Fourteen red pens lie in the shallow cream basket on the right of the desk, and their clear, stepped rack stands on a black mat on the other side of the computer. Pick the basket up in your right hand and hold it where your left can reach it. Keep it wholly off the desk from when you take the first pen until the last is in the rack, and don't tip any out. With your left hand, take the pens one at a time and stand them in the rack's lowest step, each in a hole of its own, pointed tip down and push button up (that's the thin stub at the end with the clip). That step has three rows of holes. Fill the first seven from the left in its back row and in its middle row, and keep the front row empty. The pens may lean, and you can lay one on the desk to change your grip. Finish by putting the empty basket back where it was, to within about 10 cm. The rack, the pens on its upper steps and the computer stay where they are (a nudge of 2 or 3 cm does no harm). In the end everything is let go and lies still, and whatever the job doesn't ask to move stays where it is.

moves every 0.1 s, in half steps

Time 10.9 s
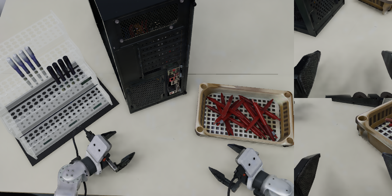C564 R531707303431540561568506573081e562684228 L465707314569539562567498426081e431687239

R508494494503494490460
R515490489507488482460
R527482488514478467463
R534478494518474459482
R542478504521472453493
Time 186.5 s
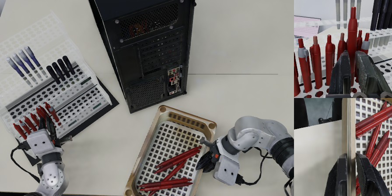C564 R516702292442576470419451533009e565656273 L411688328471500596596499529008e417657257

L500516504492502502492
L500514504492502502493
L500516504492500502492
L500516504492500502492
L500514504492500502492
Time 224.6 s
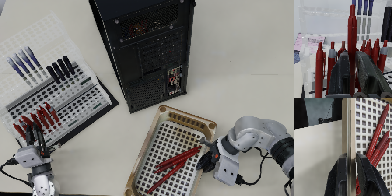C564 R516702292442576470419451533009e565656273 L404686322472478593596497528009e420674243

L502516506494500500492
L502518506492502502492
L502514506494500502492
L502514506494500502492
L504518506492500500492
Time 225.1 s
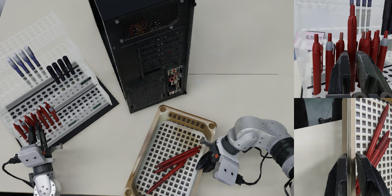C564 R516702292442576470419451533009e565656273 L404689323472482594596500528009e420674244

L502516506492500500492
L502518506492502500492
L502516506494502502492
L502514504494500502492
L502516502
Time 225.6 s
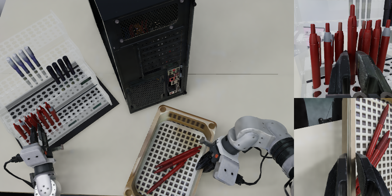C564 R516702292442576470419451533009e565656273 L404692323473487595596502528009e420675244

L504518502
L502514502
L502508502
hold
hold
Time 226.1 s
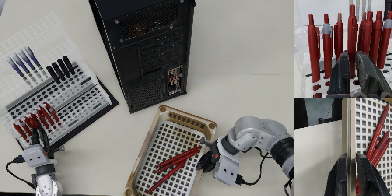C564 R516702292442576470419451533009e565656273 L404694323472488595596503528009e421676245

hold
hold
hold
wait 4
R498500500500504500493 L500500500500500500514
R494500500500508500493 L500500500500500500509
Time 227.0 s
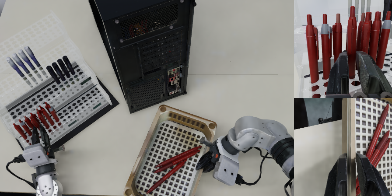C564 R515702292442576471419451534009e565656272 L405694324473487595596503528015e421676244

R488500501500514500493 L525500482498504498506
R486502501500516498493 L548502463498508496500
R482500501500520500493 L597510476498518494500
R478500501500522500493 L628514502499526490500
R478502503502522500493 L648526525493534490500
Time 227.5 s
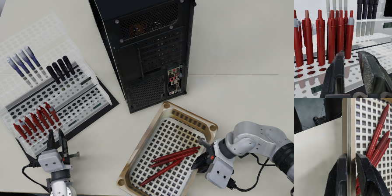C564 R512702292438576479425452545009e568654270 L421696321482489598598498518018e421676243

R478502503502522500493 L652538535486540493500
R484502503502518500493 L647544541474548500500
R486500503500514500493 L643548542466554504500
R492500502500506500493 L624540533460560508500e496486534
L606532524459560510500e490472535
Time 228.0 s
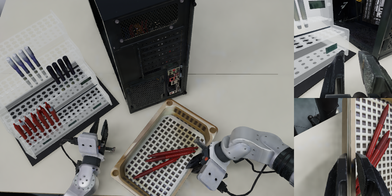C564 R509702292437576485430452553009e569654268 L451703330521509597598499479018e423676251

L591506513459560510500
L584484505458560508500
L581472485455558511500
L580466471455558513500
L576456455453554519500
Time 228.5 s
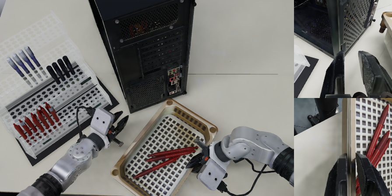C564 R509702293436576486430451553009e569654268 L468696331557538573579497439018e419662260

L573454444451552525500
L566458436452546533500
L556474433450540543500
L544492435455532551500
L536510432455530557500
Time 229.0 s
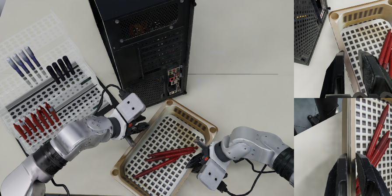C564 R509702293436576486430451553009e569654268 L484686319560572534555494417018e426650274

L522524435457524559500
L520532433457524559500
L513544421451522555500
L511544417451522549500
L502538426458516539500
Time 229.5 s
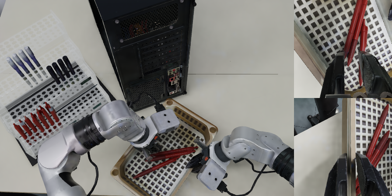C564 R509702293436576486430451553009e569654268 L489693303529596497541485410018e443644287

L502530436464512530500e553478519
L498514464479506517500e528478506
L499506484490502509500
L500500494
L504496498
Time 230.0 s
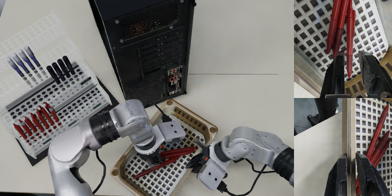C564 R509702293436576486430451553009e569654268 L489697297517597485540479411018e448642289

L504494500
L504494502
L504494502
L502496500
hold
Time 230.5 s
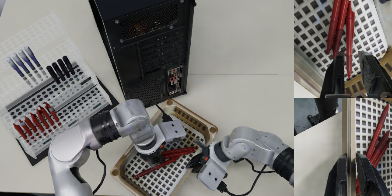C564 R509702293436576486430451553009e569654268 L489696297518597485539479410018e449642289

hold
hold
hold
L500514498498500506500
L500528496499498510500
L500542492499498512500
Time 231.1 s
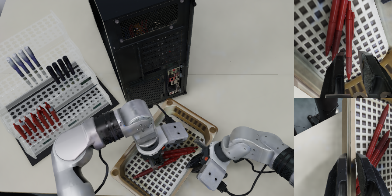C564 R509702293436576486430451553009e569654268 L489699297514598485540481410018e450642290

L501550490496498508500e514506505
L501544490496498504500e510502503
L502536494
L502526494
L502520496
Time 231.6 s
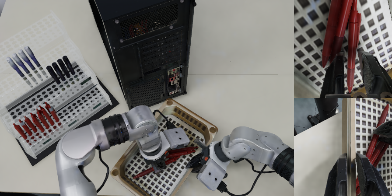C564 R509702293437576486430452553009e569654268 L490705296512598484541481411018e452644290

L498516496
L498514496
L496510496500502502482
L496510496500502502482
L496508494498500502492
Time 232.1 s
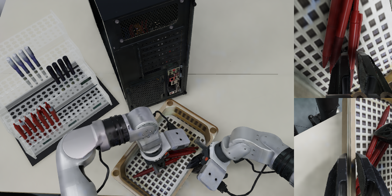C564 R509702292437576485430452553009e569654268 L490706296512598485541481411009e452644290

L496508496498500502492
R498496500 L496506496498500502492
R498496500 L496498496
R496496500 L496490498
R498496502 L496472498
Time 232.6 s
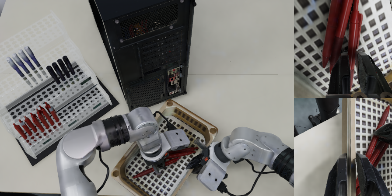C564 R509702292436576485430452553009e569654268 L490706296512598485541481411009e452643290

L498456500e504454494
L500442502e503446490
R508508500 L500436502
R508508500 L500458498
R506508500 L502476500
